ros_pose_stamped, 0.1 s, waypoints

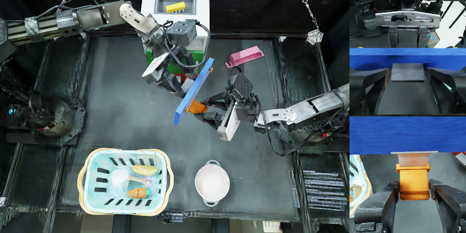R -26 -59 238, 31 83 -45, 88 -44 -20, 40. L 10 -18 300, -47 -64 -60, -87 43 22, 50. Camera -244 3 777, 34 2 -94, 3 -100 -1
right_pose: {position: {x: -0.0258, y: -0.0589, z: 0.2381}, orientation: {x: -0.752, y: -0.402, z: -0.393, w: 0.344}}
right_gripper: {position: 0.0398}
left_pose: {position: {x: 0.0102, y: -0.0180, z: 0.3005}, orientation: {x: 0.512, y: -0.734, z: 0.144, w: 0.423}}
left_gripper: {position: 0.0499}

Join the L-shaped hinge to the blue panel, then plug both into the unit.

right_pose: {position: {x: -0.0256, y: -0.0602, z: 0.2388}, orientation: {x: -0.754, y: -0.401, z: -0.392, w: 0.343}}
right_gripper: {position: 0.0000}
left_pose: {position: {x: 0.0102, y: -0.0180, z: 0.3008}, orientation: {x: 0.511, y: -0.735, z: 0.144, w: 0.422}}
left_gripper: {position: 0.0076}
